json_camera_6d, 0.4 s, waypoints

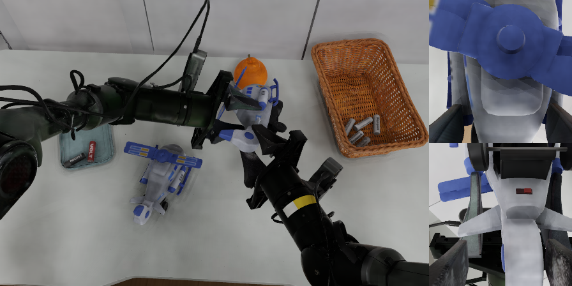R 65 -4 619, -41 -71 58, -34 70 63, 45. L 58 -46 676, 92 11 37, 33 -71 -62, 55. Camera 761, 0 -48 -88
{"right": {"position": [0.065, -0.004, 0.619], "rotation": [0.850, -0.062, 0.522, -0.336, 0.701, 0.629], "gripper": 0.045}, "left": {"position": [0.058, -0.046, 0.676], "rotation": [-0.192, -0.692, 0.696, 0.331, -0.713, -0.618], "gripper": 0.055}}

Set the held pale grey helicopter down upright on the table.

{"right": {"position": [0.083, 0.028, 0.595], "rotation": [0.855, -0.056, 0.515, -0.328, 0.711, 0.622], "gripper": 0.045}, "left": {"position": [0.058, -0.045, 0.676], "rotation": [-0.193, -0.689, 0.698, 0.331, -0.716, -0.615], "gripper": 0.014}}
